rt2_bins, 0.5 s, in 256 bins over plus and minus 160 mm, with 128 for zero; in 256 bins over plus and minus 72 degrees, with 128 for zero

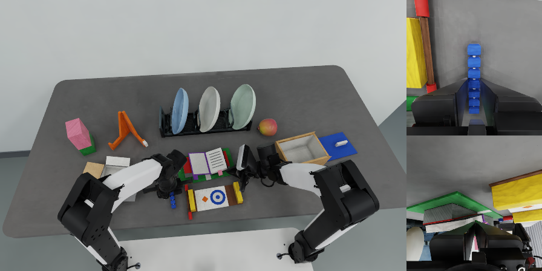R 292 -93 43, 26 76 -59, -93 36 5, 0. L 227 130 16, -1 0 -100, -17 99 0, 16. Camera -85 25 878, 55 -3 -83, -6 -100 -1

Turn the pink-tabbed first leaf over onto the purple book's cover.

0 125 145 122 128 128 128 255 128 128 128 128 128 128 251
